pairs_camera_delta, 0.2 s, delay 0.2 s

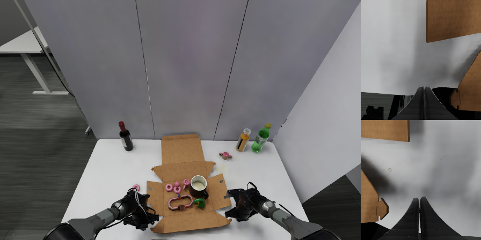R 267 454 798, 1 74 67, 99 -7 7, 0. L -161 474 767, 2 80 60, 100 -7 6, 0. Camera 945, 1 -71 -71

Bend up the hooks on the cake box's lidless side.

R: position x=+0 y=+1 z=+0 rotation rx=-0.2 ry=+0.1 rz=+0.2 | L: position x=-2 y=+8 z=-2 rotation rx=-1.5 ry=-0.4 rz=+0.5
